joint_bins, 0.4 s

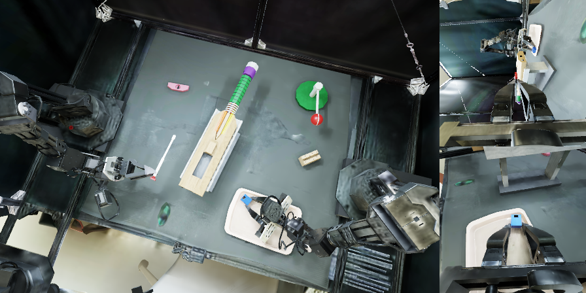R joints 47 21 49 81 -55 -21, -127 -119 22, 31 80 -52, 93 -36 0, 23. L joints -66 15 68 108 87 -83, -125 177 143, 10 -100 -1, 1 1 -100, 4. Camera -204 -40 936, 24 7 -97, 26 -97 0

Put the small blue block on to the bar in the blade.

124 87 130 150 137 94 0 128 128 128 128 128 128 0
